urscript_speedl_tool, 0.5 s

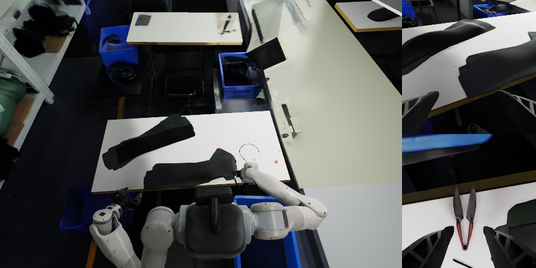R 242 1247 522, 4 94 34, -99 -1 13, 42. L -394 1140 381, 26 59 76, 95 -2 -31, 82. Camera 1271, -2 83 55, 100 2 0

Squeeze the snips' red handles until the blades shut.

speedl(in_tool([-0.001, -0.003, 0.015, 0.00, 0.00, 0.00]), a=5) # right
rq_move(125) # right
speedl(in_tool([0.000, 0.000, 0.000, 0.00, 0.00, 0.00]), a=5) # left
rq_move(0) # left
